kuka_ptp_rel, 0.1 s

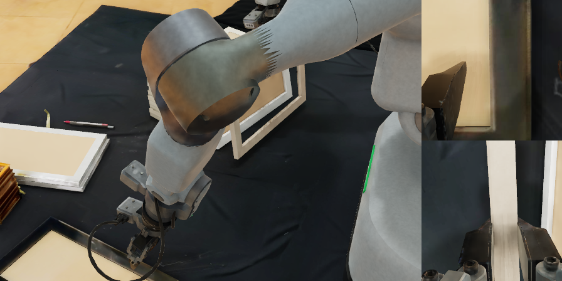R joints -40 28 -6 95 -10 -37 -83, 354 -334 225, -12 19 -97, 94 -29 -17, 15. L joints -7 -43 101 -85 -113 6 -22, 446 276 56, 33 -6 -94, -18 -98 0, 55. Camera 62 885 893, 28 -75 -60, -94 -35 0

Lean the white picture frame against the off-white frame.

R: PTP_REL {A1 1.17, A2 0.64, A3 -0.16, A4 -2.44, A5 -0.11, A6 1.09, A7 -0.51}
R: GRIP(0.0)
L: PTP_REL {A1 0.00, A2 0.04, A3 0.00, A4 0.06, A5 -0.03, A6 0.07, A7 -0.06}
L: GRIP(56.3)
